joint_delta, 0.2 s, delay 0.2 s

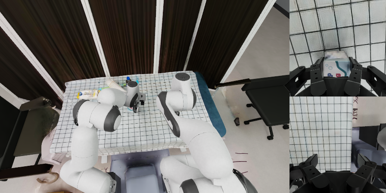R joints -1 -40 -1 -153 0 111 45, 329 -259 301, -2 1 -100, -100 3 2, 85. L joints -27 31 1 -116 -1 146 28, 539 -13 33, -1 0 -100, -99 15 1, 51. Camera -135 -48 1167, 57 -4 -82, -10 -99 -2

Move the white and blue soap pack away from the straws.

L501508498502497507502467
